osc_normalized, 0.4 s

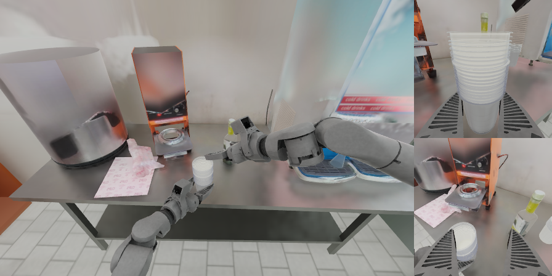R 562 -20 252, 65 46 -61, 58 -82 0, 116. L 553 48 74, 82 -48 -31, -50 -87 0, 81. Base. Camera 57 27 679, 81 1 -59, 0 -100 -1

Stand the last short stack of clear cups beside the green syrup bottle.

[-0.073, 0.136, -0.055, -0.010, 0.013, 0.026, -0.96, 0.000, 0.000, 0.000, 0.000, 0.000, 0.000, -0.23, 0.000, 0.000, 0.000]
